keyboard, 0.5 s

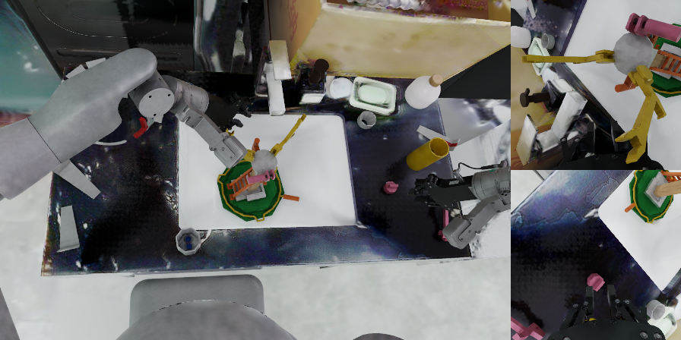R 480 772 208, -40 91 8, -74 -37 57, 18. L 78 742 358, 67 72 18, -54 64 -54, 21. Camera 881, 14 94 31, 99 -15 0

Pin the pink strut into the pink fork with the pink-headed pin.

R> d29 f4 s6 i4 q9 l6 x1
